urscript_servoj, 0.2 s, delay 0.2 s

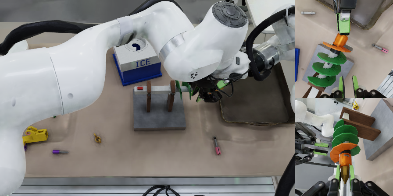R joints 9 27 -22 -106 58 62 -75, 454 -266 153, -51 84 -16, 35 3 -94, 18. L joints -39 26 -25 -80 15 107 -10, 385 -174 202, 9 -2 -100, -81 -59 -6, 17. Camera -13 -7 858, 51 -2 -86, -1 -100 2
servoj([0.1538, 0.4780, -0.3908, -1.8542, 1.0163, 1.0833, -1.3016]) # right
rq_move(201) # right
servoj([-0.6830, 0.4552, -0.4302, -1.3876, 0.2700, 1.8631, -0.1807]) # left
rq_move(205) # left

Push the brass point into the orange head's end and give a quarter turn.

servoj([0.1792, 0.3756, -0.3915, -1.9320, 0.9844, 1.2056, -1.4632]) # right
rq_move(255) # right
rq_move(206) # left
